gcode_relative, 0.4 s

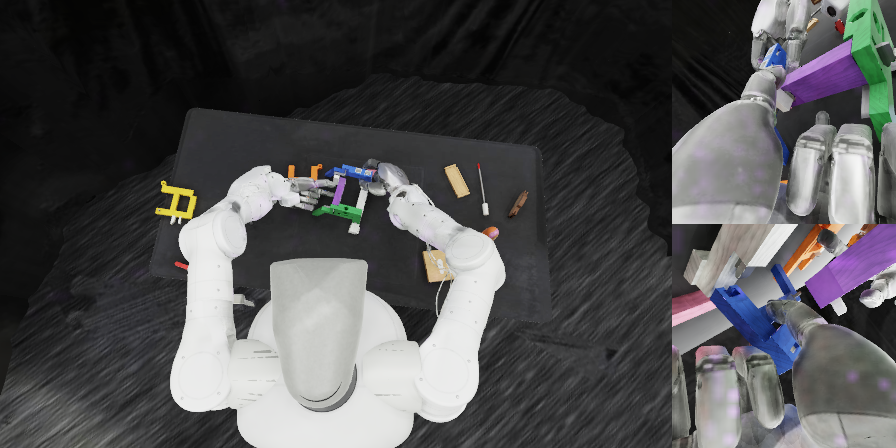R 583 -90 63, 23 73 -64, -95 30 0, 9, tips -39 -86 194, -40 -102 194, -24 -78 98, -3 -82 92, 18 -87 80. L 522 4 83, -7 -100 -4, -8 4 -100, 56, tips -51 61 200, -51 129 200, -25 75 101, -5 78 96, 15 80 86. Camera 42 -27 1288, 30 1 -96, 2 -100 -1

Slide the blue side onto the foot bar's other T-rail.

T1 G91 G1 X0.0 Y0.0 Z0.0 A0.0 B0.0 C0.0 S0.0
T2 G91 G1 X-0.4 Y-8.1 Z-0.4 A0.0 B0.0 C0.0 S55.1
